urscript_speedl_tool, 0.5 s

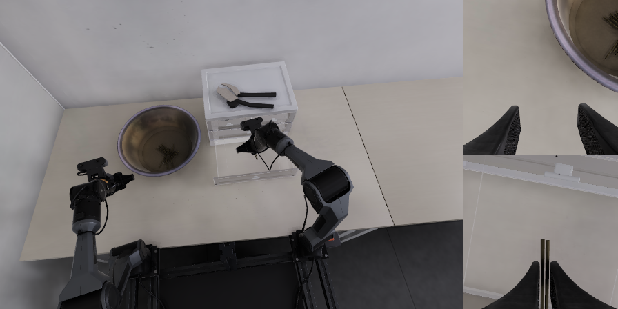R 71 869 473, -12 95 28, 95 3 30, 7. L -414 789 307, -19 86 48, 94 2 35, 46. Camera 988, -2 89 46, 100 2 0

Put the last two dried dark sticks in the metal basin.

speedl(in_tool([0.051, -0.105, -0.009, 0.17, 0.03, -0.05]), a=5) # right
rq_move(255) # right
speedl(in_tool([0.000, 0.000, 0.000, 0.00, 0.00, 0.00]), a=5) # left
rq_move(136) # left
